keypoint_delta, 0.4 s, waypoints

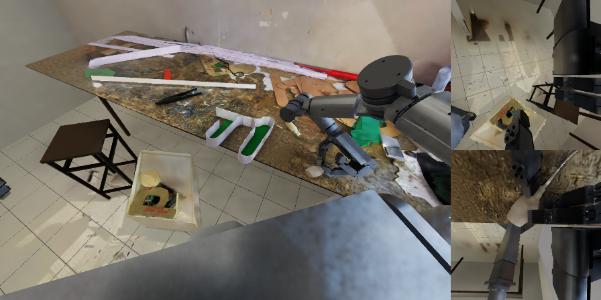R 407 549 322, -55 80 -24, -22 14 97, 11, tips -109 -54 140, -110 -79 138, -69 -75 124, -51 -80 42, -35 -101 41. L -758 467 187, -8 99 -7, -100 -8 4, 84, tips -107 40 151, -144 128 148, -122 149 150, -47 84 40, -29 104 41. Base. Head -14 52. Camera 568, 0 79 61, 100 0 0

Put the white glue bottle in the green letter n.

R499483501498501504500499495t498497498i497498494m499499500r500500499l500500499 L500500500504500500495499500t500499500i500500500m500500500r500500500l500500500 E500500
